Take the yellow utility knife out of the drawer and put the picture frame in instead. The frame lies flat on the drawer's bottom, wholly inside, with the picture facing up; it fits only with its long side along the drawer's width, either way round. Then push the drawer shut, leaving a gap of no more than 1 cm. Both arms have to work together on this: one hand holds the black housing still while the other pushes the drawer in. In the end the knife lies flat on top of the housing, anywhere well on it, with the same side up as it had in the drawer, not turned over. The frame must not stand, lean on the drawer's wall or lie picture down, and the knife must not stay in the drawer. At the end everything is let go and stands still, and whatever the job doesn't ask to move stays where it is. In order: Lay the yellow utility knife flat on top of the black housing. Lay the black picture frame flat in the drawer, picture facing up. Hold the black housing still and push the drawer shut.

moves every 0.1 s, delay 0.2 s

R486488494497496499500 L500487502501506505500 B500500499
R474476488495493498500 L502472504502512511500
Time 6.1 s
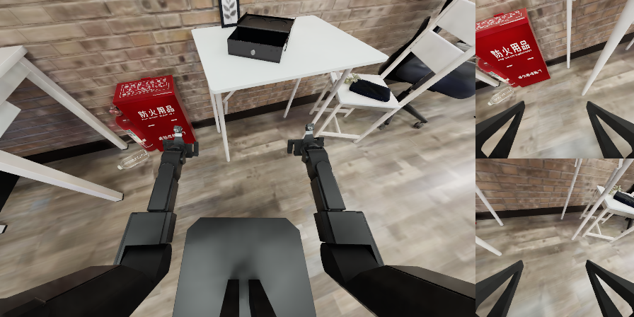C560 R575630351511553584599484497099e579607233 L435633350489555583599516502099e429606232

R464460488498491498495 L497460505505515515500
R464460486497491498495 L500458506505515514500
R464463485496491498495 L503460506504515514493
R462463486497491498500 L506457508505516514493
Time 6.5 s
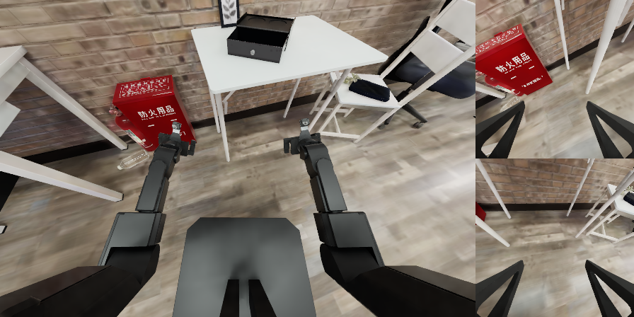C560 R564621346504562578598481510095e579607234 L433623350495553585594532486099e420603233

R460461487497491499500 L504455508506516514494
R460458489498491499500 L502457507506515514500
R461454492499491500494 L503459507505515514500
R461456491498490500494 L504459507504515514500
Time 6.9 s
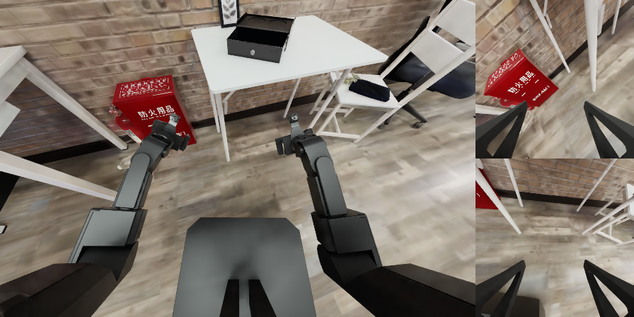C560 R550612339498571570595479524093e577607237 L433609352504548587581549469090e408596237

R459458490498490501494 L504458507505515513495
R459458490498491501500 L504458505505516513495
R459467489497490501500 L505470504504516513495
R474476495500494501500 L504480504503509508500
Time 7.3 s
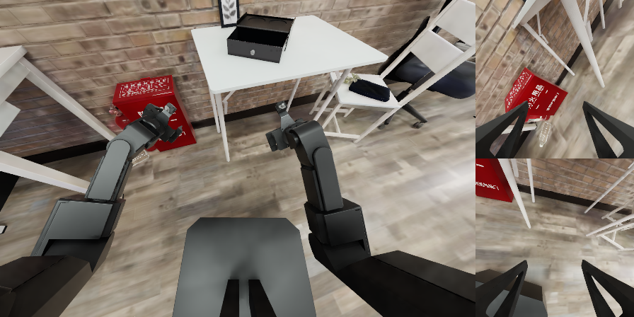C560 R536599334492578563590479537084e573606245 L432595354513546588562565457085e397588241

R491482498e509490510 L504487501501503503500
R484475493498496501500e607407594 L507478501501508506500
R472463488496491498495 L506465502502513511500
R482458487497488488495e587327650 L501452506505515513500
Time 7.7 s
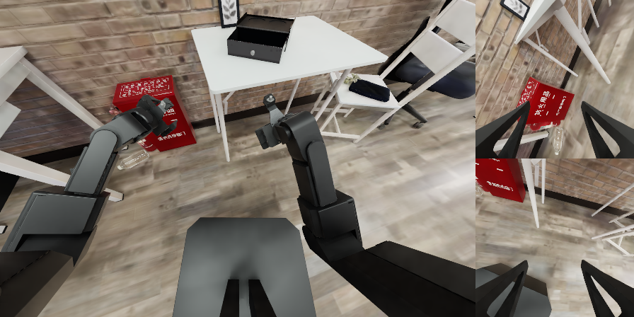C561 R518595330480578559590490543084e572598259 L428592353518547587551571451082e386581243

R478467478492489488494e533338619 L500455506505515514495
R475473473490489488500e496362588 L504463504503515514495
R475466480493489489500e477390561 L504463503503514513495
R470461487498488494500 L501461504504514514500
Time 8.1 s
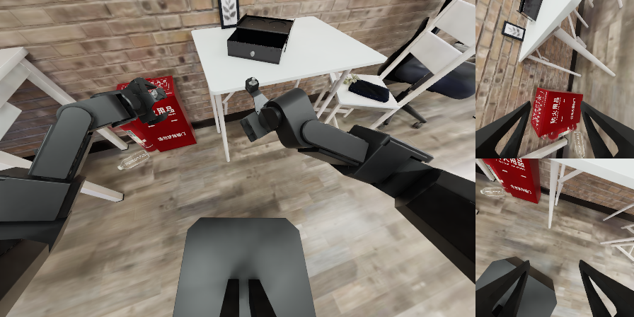C561 R506583324479586547582488556076e588561294 L428577355528547584526580447077e379570249

R459470480494488499495 L500462504505514515500
R460471480494489498495e462455519 L500463504504514514500
R463463488496491498494e465449515 L500465504503514513495
R463462490496491499500 L498464506503513514495
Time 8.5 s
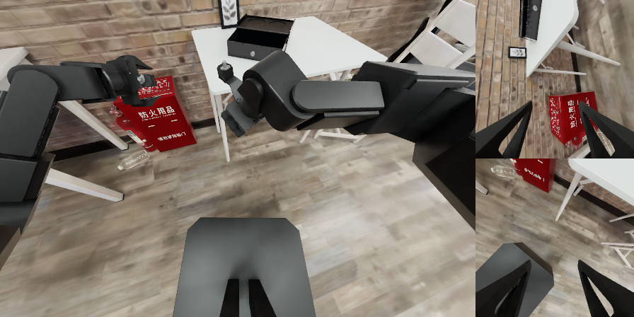C561 R494570318479591537571488569071e577533309 L429562356536548580499586448075e374557256

R463467490495492499500 L496466506503512514495
R462465490494493500500e467463504 L497466505503512513500
R462462491495493500495 L496468504502512514500
R462461493496493500495 L496467505503513514500
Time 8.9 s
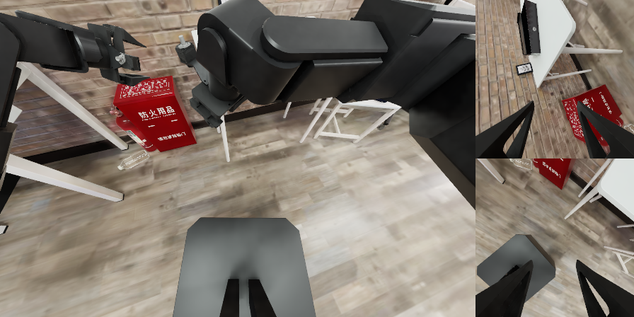C561 R481559311479595524561493579068e563517312 L429548357543552574473586456068e372543261

R462465489493493500494e468466497 L496466505503513513495
R461463491495493500500 L495467505502512513495
R476473498498497501500 L496481504501506508500
R490490500e493490498 L496495502
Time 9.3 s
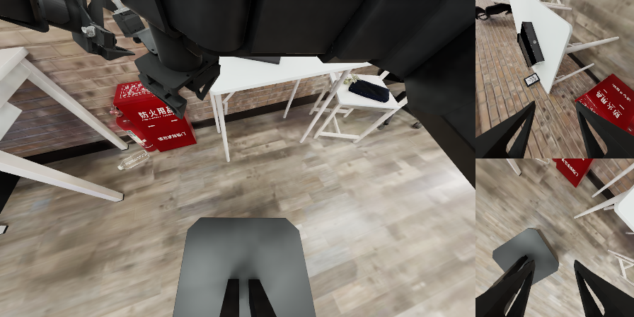C561 R466545307479596515550497587060e552506312 L429534358547558567448579468062e371529265

Re501494499 L498506500
R501497504 L498506500
R501497504 L498506500
R502498504 L499506500
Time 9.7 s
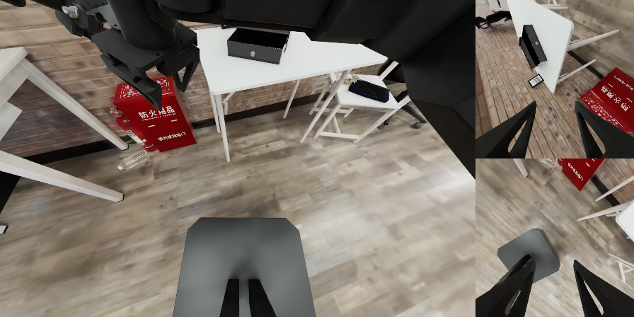C561 R463543305478597513549500587060e548502311 L428531359547557568447579470062e371525266

R501498503 L499504500
R501498502 L499502500
R502499502 L499502500
R502499501
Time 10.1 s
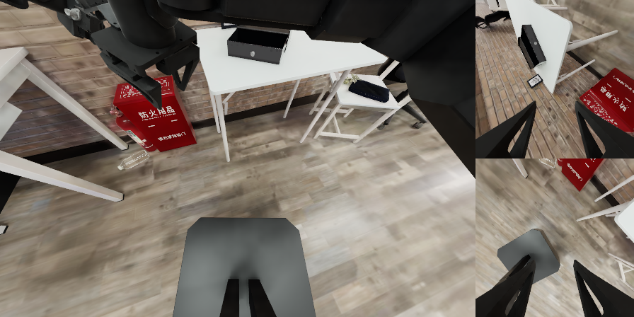C561 R463543306477597513549499587060e548502311 L428532359546558567447579469062e371525266

hold
hold
B505497500
B509495500
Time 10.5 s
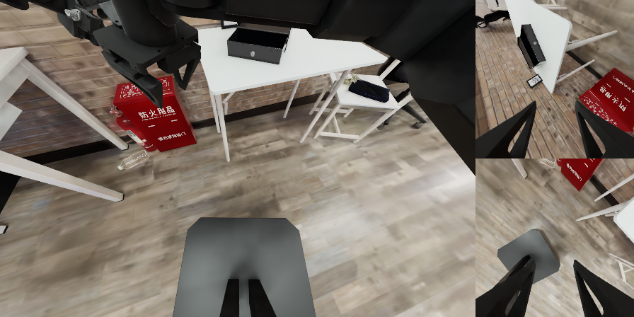C561 R463543306478597513550500587060e549502312 L428532359546558567447579469062e371525266

B513493501
B517491501
B519490501
B519490502
B519490502
B519490501
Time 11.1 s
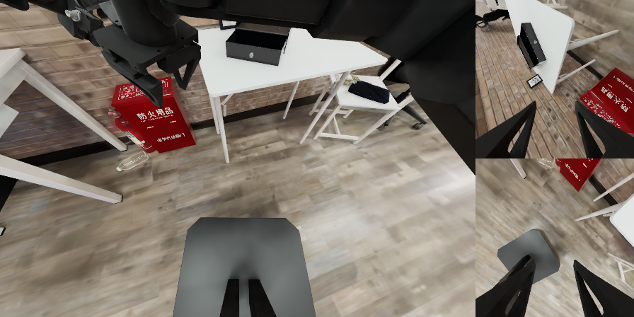C560 R467538309478597513551500586060e553497314 L432527363547558567446579469062e374520270

B518490501
B518490502
B518489502
B518489502
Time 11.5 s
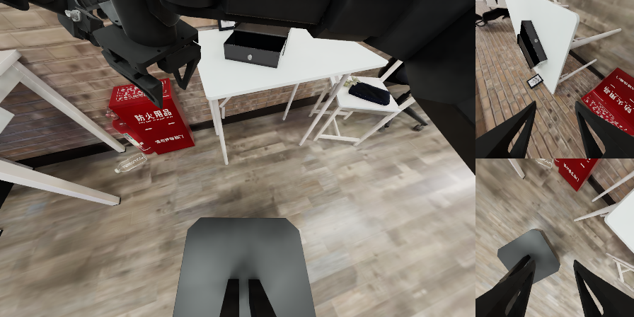C560 R469541308478597513550500586060e555500313 L434530362547558567446579469062e376523268

B518489502
B519490502
B519490501
B519490501
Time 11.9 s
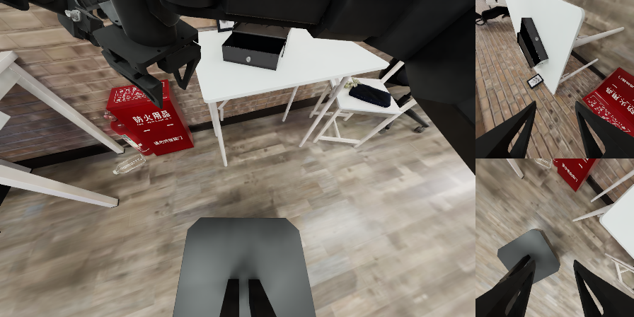C559 R470540311478597513551500586060e555499315 L435530364547558567446579469062e377522271

B519490502
B518490502
B518490502
B518490502
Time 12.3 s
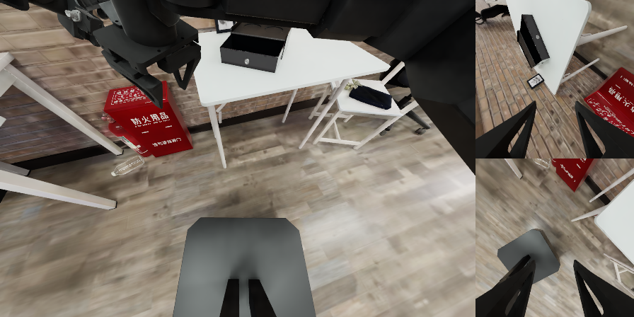C560 R469540311478597513550500587060e555499316 L434530364546558567446579469062e377523270

B518490502
B518489502
B519489502
B519489501
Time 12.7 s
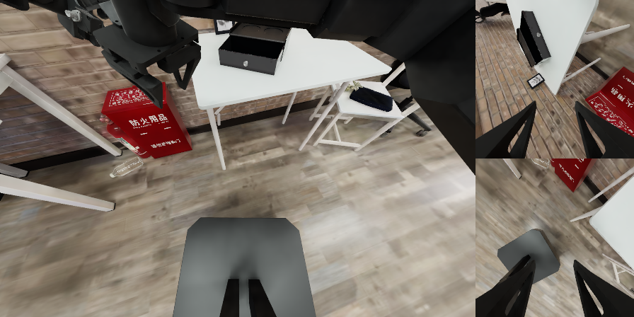C560 R468540311477597513550500587060e553499316 L432529363546558567447579469062e375522270

B519490501
B519490502
B518490502
B518490502
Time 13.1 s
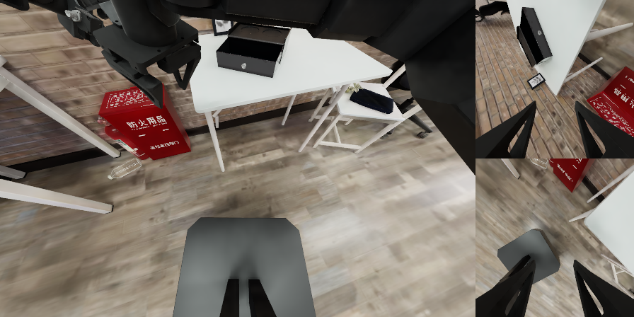C560 R465538304477597513549500587060e551497310 L429527357546558568447579469062e373520263

B518490502
B518490502
B518490502
B519490502
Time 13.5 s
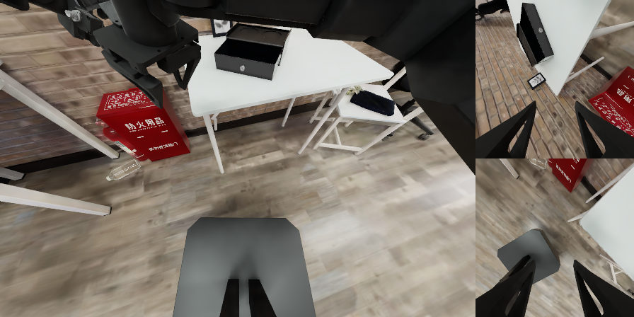C560 R467540310478597513550500586060e552499315 L432530363547558567446579469062e374522270

B519489501
B519489501
B519489502
B518490502
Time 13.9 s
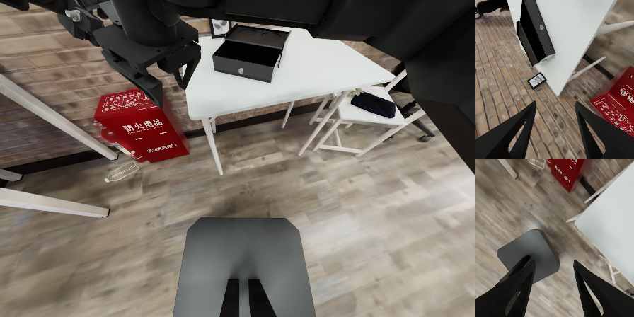C560 R468539308478597513550500586060e554498313 L433528362547558567446579469062e375521268

B518490502
B518490502
B518490502
B518490501
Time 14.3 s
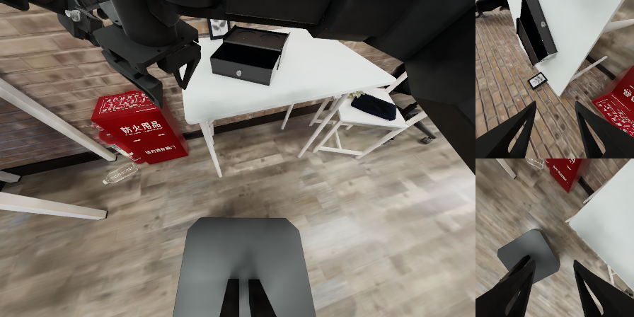C561 R468542306477597513549500587060e553500312 L432531359546558567447579469062e376524265

B519490501
B519490502
B519489502
B519489502
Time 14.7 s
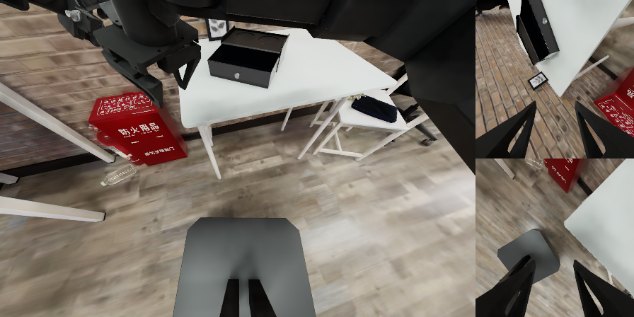C560 R469541307478597513550500586060e554500312 L433530360546558567446579469062e376523267

B518489502
B518489502
B518490502
B518490502
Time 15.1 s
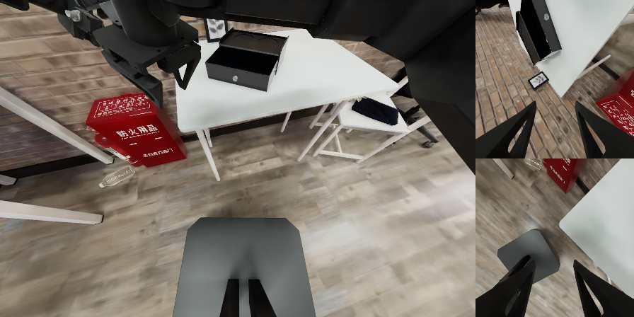C560 R467540308478597513550500587060e552499313 L431530361546558567447579469062e374522267

B518490501
B518490501
B519490502
B519490502
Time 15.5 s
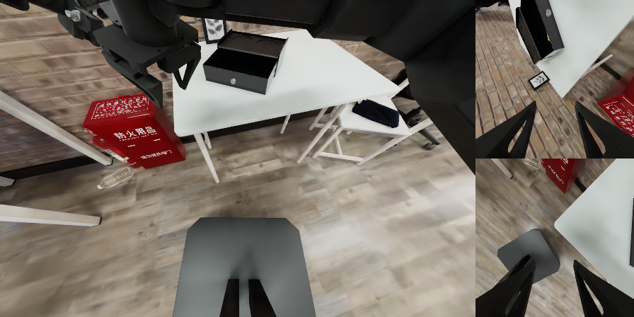C560 R467538310478597513550500587060e552497315 L431527363546558567447579469062e374520269

B519490502
B519490502
B518489502
B518489502
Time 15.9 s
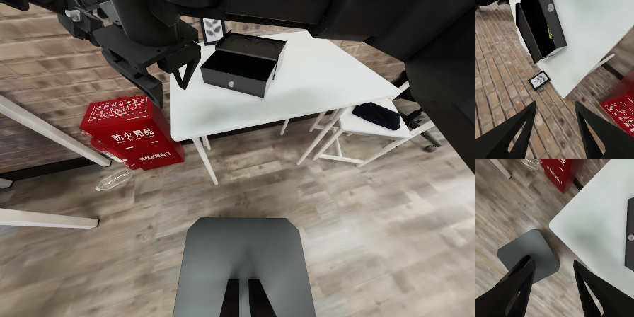C560 R467540310477597513550500587060e552499316 L431529363546558567447579469062e374522269

B518489501
B518490501
B518490502
B518490502
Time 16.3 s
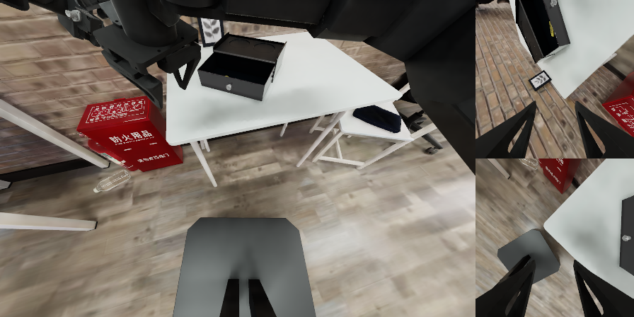C560 R468543309478597513550500587060e553502314 L432532362546558567446579469062e375525269

B518490502
B519490502
B519490502
B519490502
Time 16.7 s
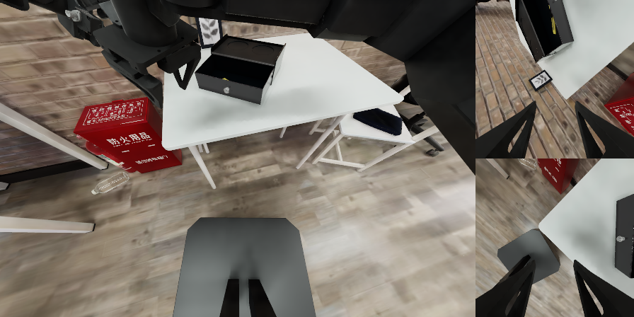C560 R469541308477597513549500587060e555500314 L434531361546558567447579469062e377523267

B519489501
B518489501
B518489502
B518490502
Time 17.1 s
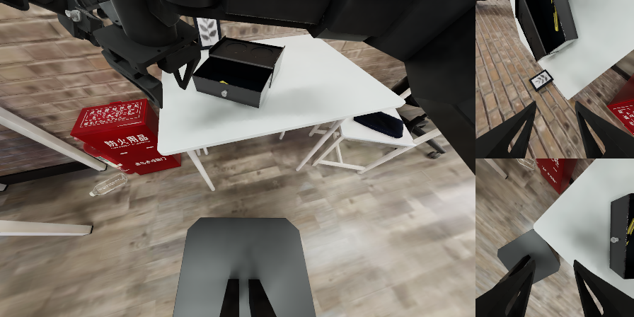C560 R468541309478597513550500586060e554500314 L433530362547558567446579469062e376523269

B518490502
B518490502
B519490502
B519490502
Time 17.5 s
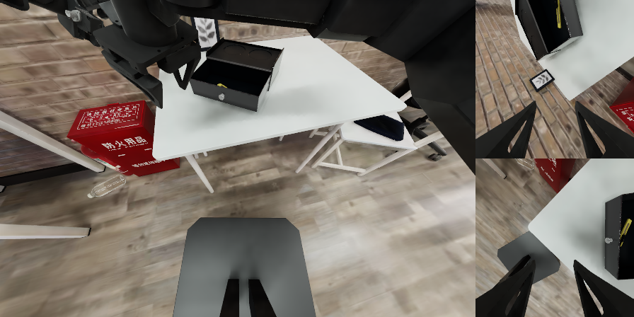C560 R469540310477597513549500587060e554499316 L433530362546558568447579469062e377522268

B519489501
B518489501
B518489502
B518490502
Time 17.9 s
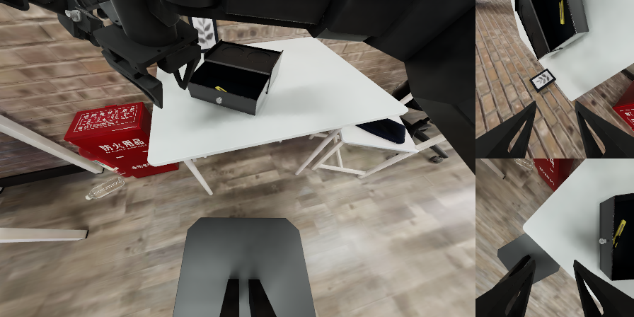C560 R467540306478597514551500586060e553498310 L433529359547558566446579470062e374522267

B518490502
B519490502
B519490502
B519490502
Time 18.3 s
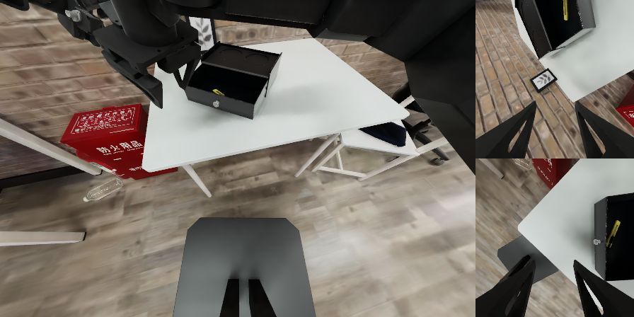C560 R468540310478597513550500586060e553499315 L432530363547558567446579469062e375522270

B518490502
B518489502
B518489501
B518489501
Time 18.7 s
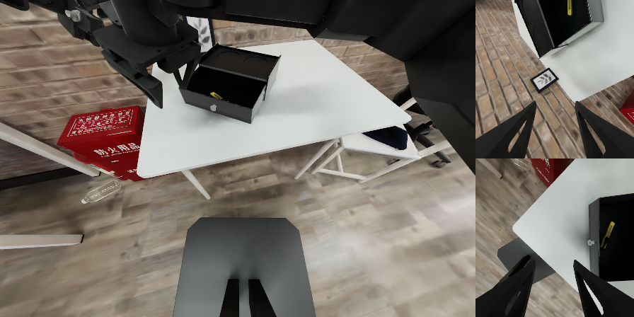C560 R469540308478597513550500587060e555499314 L433530361546558567447579469062e377522268

B518490502
B519490502
B519490502
B519490502
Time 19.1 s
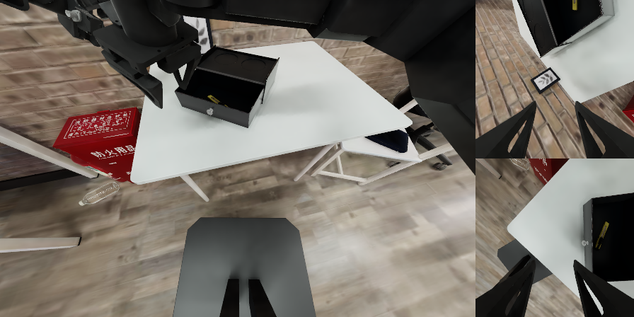C561 R468541307478597513550500586060e554500311 L433530360547558567446579469062e376523267

B518489502
B518489502
B518489502
B518490502
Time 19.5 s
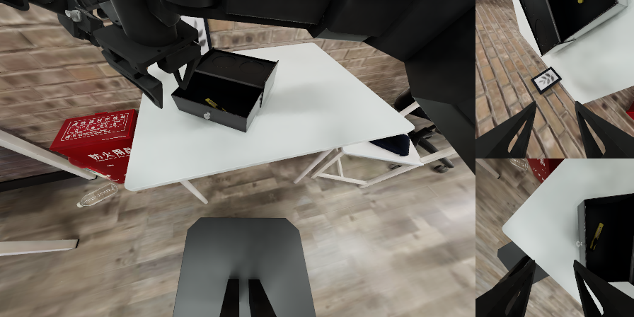C559 R468540308477597513550500587060e554499314 L433529361546558567447579469062e376522267

B518490501
B518490502
B518490502
B519490502
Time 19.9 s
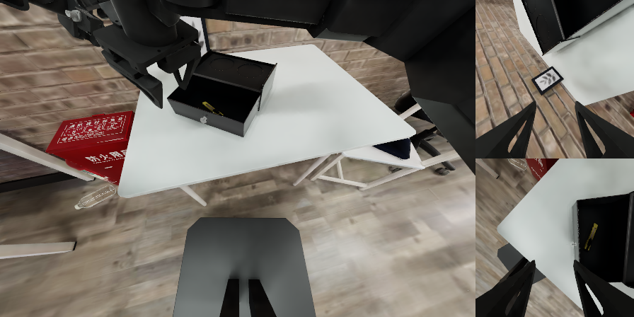C560 R469539308478597513550500587060e555498314 L434528362546558567447579469062e377521268

B519490502
B519490502
B519489501
B518489501
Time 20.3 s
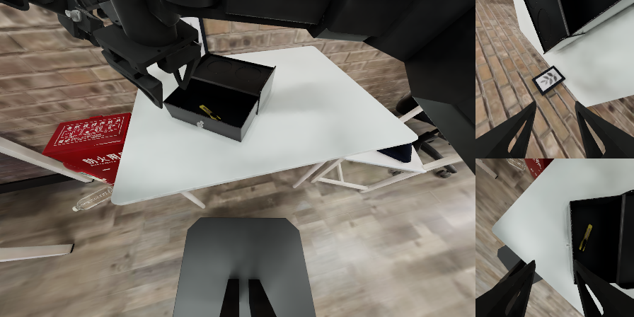C561 R466535308478597513550500587060e552494313 L431525360546558567447579469062e374517267

B518489502
B518490502
B518490502
B518490502
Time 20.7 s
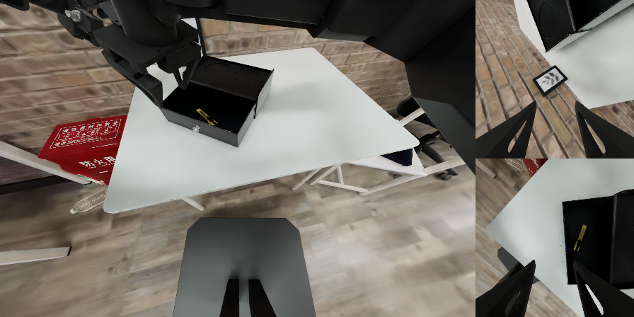C560 R466538312478597513550500587060e552497317 L431528365546558567447579469062e374520271

B518490502
B518490502
B518489502
B519489501
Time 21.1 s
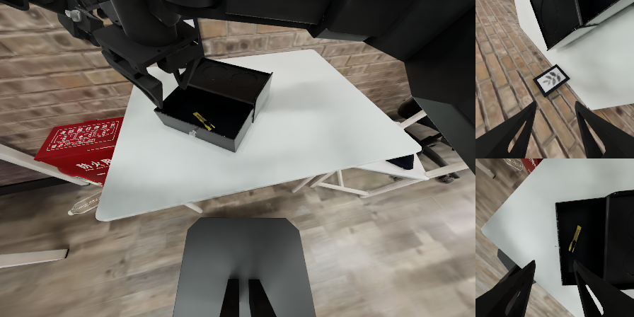C561 R469538307477597513548500588060e554497314 L432528359545558568447579468062e377520265

B519489502
B519490502
B519490502
B518490502
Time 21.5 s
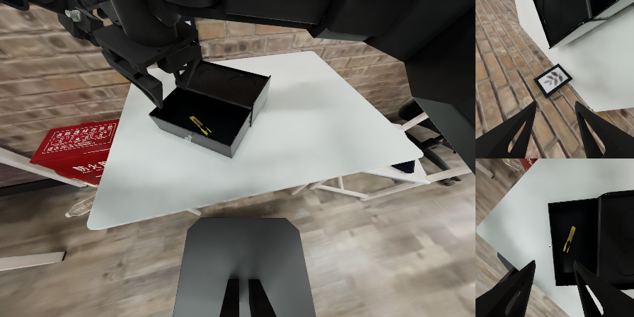C559 R469540310478597513550500587060e555499315 L434529363546558567447579469062e377522269

B518490501
B518489501
B518489501
B518489502
